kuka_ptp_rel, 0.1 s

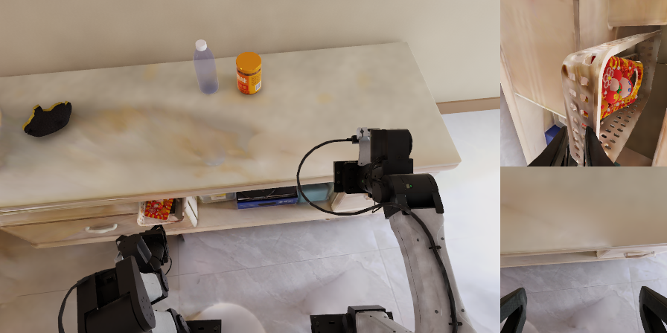R joints 0 75 78 -60 0 0, 328 -220 283, 55 0 -83, 0 -100 0, 86. L joints 24 92 6 48 15 -76, 286 300 34, 80 7 -59, 59 1 81, 15. Camera 8 25 956, 46 0 -89, -4 -100 -2

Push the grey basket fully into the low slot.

R: GRIP(85.9)
L: PTP_REL {A1 -1.02, A2 4.06, A3 1.69, A4 4.34, A5 -0.81, A6 -1.19}
